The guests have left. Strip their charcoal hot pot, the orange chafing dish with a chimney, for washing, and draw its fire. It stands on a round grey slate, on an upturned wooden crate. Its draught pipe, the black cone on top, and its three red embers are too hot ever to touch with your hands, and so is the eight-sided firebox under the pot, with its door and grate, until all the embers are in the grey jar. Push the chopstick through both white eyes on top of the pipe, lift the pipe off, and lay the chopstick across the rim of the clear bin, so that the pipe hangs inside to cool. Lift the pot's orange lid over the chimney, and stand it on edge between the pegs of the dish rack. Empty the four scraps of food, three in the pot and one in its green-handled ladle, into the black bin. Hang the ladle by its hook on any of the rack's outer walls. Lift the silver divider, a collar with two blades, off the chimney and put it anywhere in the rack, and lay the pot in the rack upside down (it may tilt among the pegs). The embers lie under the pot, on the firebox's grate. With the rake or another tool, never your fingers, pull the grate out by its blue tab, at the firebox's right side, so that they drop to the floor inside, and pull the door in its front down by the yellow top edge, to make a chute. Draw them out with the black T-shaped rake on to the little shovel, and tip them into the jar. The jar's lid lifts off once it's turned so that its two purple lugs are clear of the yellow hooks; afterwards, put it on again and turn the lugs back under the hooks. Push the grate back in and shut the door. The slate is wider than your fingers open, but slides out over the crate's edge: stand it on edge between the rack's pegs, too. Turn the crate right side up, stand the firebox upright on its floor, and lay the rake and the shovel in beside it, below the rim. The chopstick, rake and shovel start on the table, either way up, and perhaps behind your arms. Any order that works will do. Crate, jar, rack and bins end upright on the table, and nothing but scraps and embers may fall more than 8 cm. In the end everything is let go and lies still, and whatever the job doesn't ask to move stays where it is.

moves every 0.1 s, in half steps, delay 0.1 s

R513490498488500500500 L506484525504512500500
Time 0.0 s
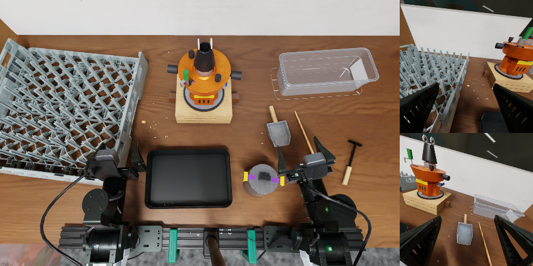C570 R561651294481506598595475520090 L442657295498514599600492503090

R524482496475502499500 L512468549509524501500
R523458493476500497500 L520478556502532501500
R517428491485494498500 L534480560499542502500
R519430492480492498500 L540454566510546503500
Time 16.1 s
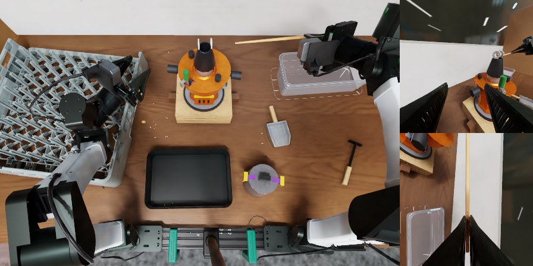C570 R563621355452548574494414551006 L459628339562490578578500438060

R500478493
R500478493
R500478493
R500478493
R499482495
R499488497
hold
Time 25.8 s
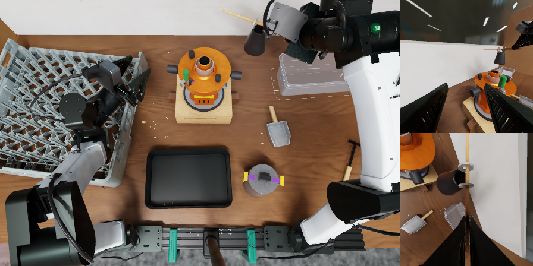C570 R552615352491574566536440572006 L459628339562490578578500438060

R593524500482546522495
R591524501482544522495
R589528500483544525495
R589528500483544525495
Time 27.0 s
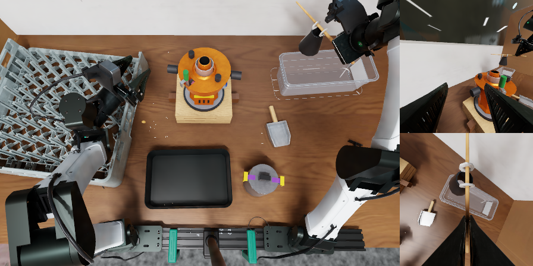C570 R589628352505588548584471546006 L459628339562490578578500438060

R563530491493530524495
R552524491494526522495
R558532493495528525495
R561532492496528526495
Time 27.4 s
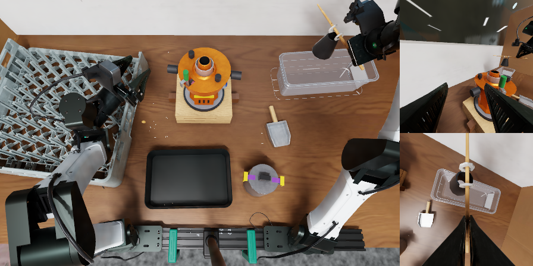C570 R599633352504590544592480533006 L459628339562490578578500438060

R557526490497526524495
R561530488497528524495
R562532486498530527495
R552526487499526525495
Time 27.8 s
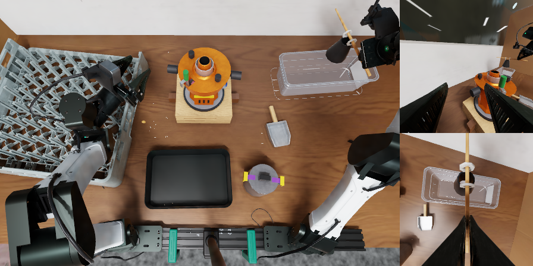C570 R609638351502591541598489519006 L459628339562490578578500438060

R547536488501522522495
R536538491500518519495
R521536485499514518495
R510530483499508513495
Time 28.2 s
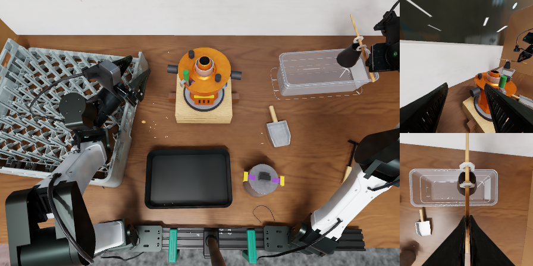C570 R618645351501591541600497506006 L459628339562490578578500438060

R500528484501504510495
R495518481502500508495
R495498478504500505495
R495484481508500502495
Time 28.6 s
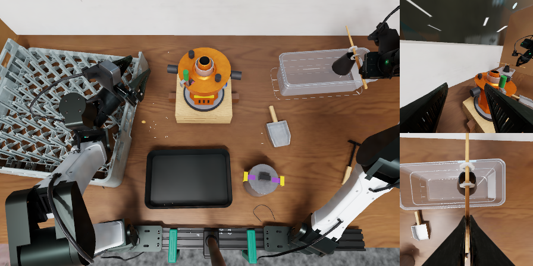C570 R619655351498593538600500504006 L459628339562490578578500438060

R497480482508500502495
R497482482505500503495
R497482486
R497482493504500500495
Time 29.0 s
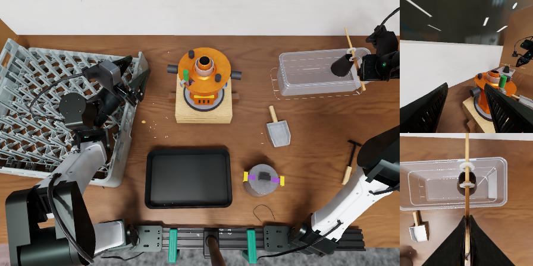C570 R619656351498592539600500504006 L459628339562490578578500438060

R496482495
R498482492
R499484490
R499484490
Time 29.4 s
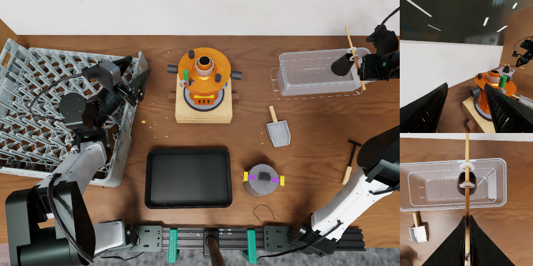C570 R619656351499592539600500503006 L459628339562490578578500438060

R500484488
R497484489
R497484489
R498484492
R499484495
R498492496
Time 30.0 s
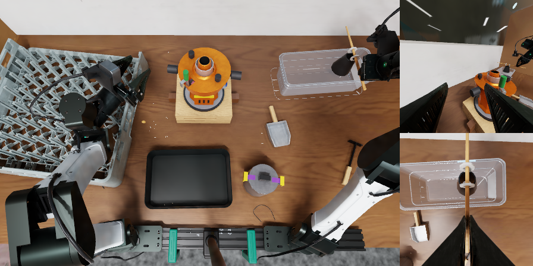C570 R619655350499592540600500503006 L459628339562490578578500438060

hold
hold
hold
hold
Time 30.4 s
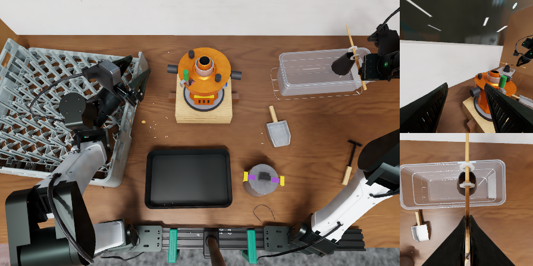C570 R618654350498591541600500504006 L459628339562490578578500438060

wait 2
R504524500
R503546502498498499495
R501542498
R498538496
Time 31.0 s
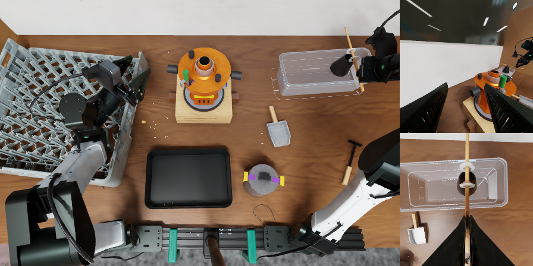C570 R619659350498591541600500504006 L459628339562490578578500438060

R502534501
R501536498
R499524497
R501516498
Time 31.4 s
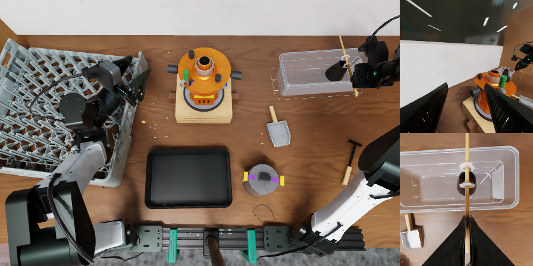C570 R619666350498592540600501504006 L459628339562490578578500438060

R502512501
R500512500
R501508498
R501506498
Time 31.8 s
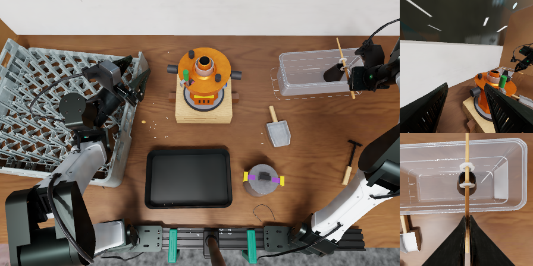C570 R619669350498592540600501504006 L459628339562490578578500438060

R502506501
R502508501
R502506501
hold
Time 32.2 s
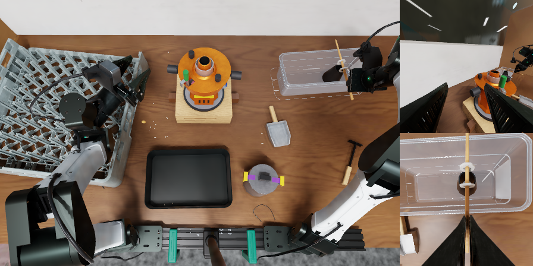C570 R619671350498592540600501504006 L459628339562490578578500438060

hold
hold
hold
R501500498501498498540 L500500500500502500475
R501500498501498498540 L502500501500502500475
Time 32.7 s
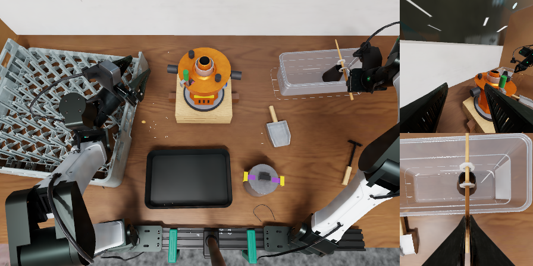C570 R619671351498591540600500504013 L459628339562490578578500438053

R499500497500498500540 L502500501500502500489
R501502498498500499540
R501504498497500501537
R500504500497500501517
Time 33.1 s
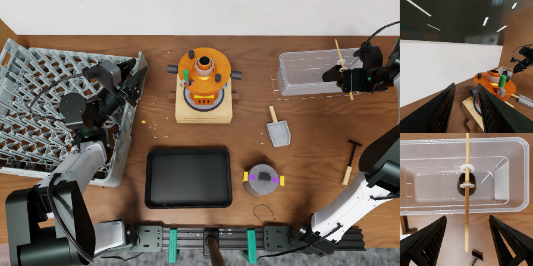C570 R619670350498591541600499505079 L459629339562491578578500438036

R500504500 L500496500
L500496500
L500496500
hold
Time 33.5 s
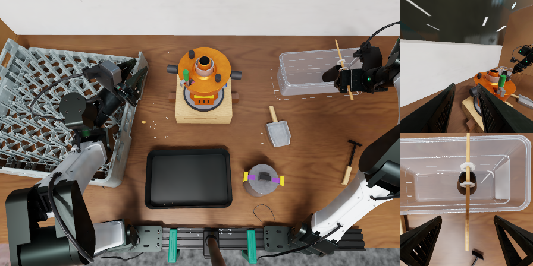C570 R619671350498591540600500505089 L460629339563491578578500437036

R502474492 L519500492495492501500
R501446482503500499500 L537502485489486503500
R503422479507500497500 L549496476489478507500
R503416483510500495500 L536490475497478510500
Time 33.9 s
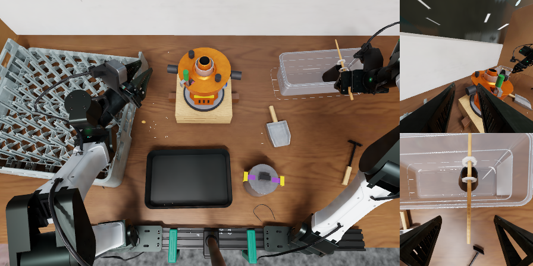C570 R618669347497593537600502505089 L464630339562496578578495438036

R477440484516498496500 L528502480495472509500
R451476477519494500500 L527516481488470509500
R428512461515494507500 L538520476483468509500
R430524465507494509500 L521512480490470508500
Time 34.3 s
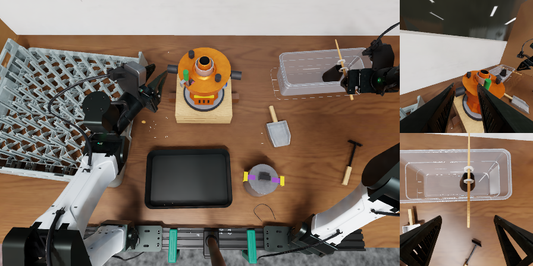C570 R617661344500589546600498505089 L474629335556503583583494444036

R420528466508492510500 L519502484493468508500
R418528465514492508500 L522502483487464506500
R411532454515492509500 L533492480487464506500
R430522465511494509500 L513474489496468502500
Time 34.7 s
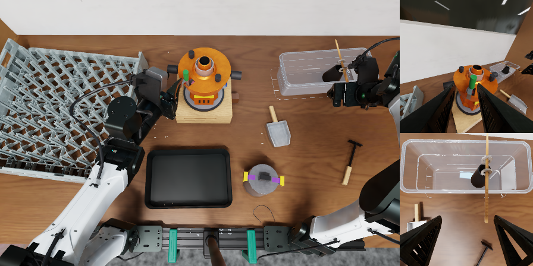C570 R607665338497585552600498509089 L483632331548514587588493453036

R428524464509496508500 L511474493496466502500
R425530462512496507500 L522494487488464504500
R412536452513494510500 L537504480484464507500
R411536449514494511500 L536502482485460505500
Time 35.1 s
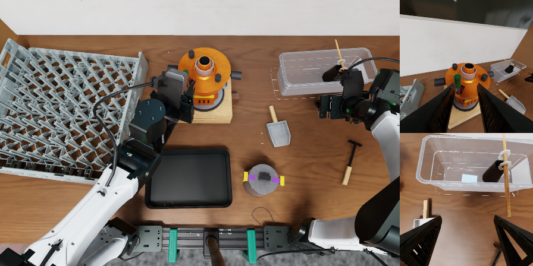C570 R597668332495581559599498512089 L491631328538522590592493462036

R413538448514494511500 L531506484484458507500
R411540447513494510500 L529504483484458507500
R415542444511494509500 L530498481485458505500
R419544444512496507500 L533494480486456503500
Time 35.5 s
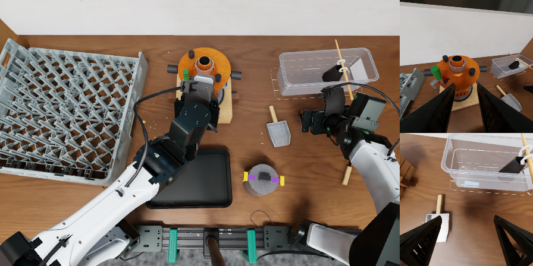C570 R585673325491573567599498516089 L502633323525535590597496475036

R428544445510498506500 L533494480490458501500
R438542449508500507500 L515496507497466498500
R450538456506502506500 L498500527503472495500
R457534463504504505500 L487508534501480498500
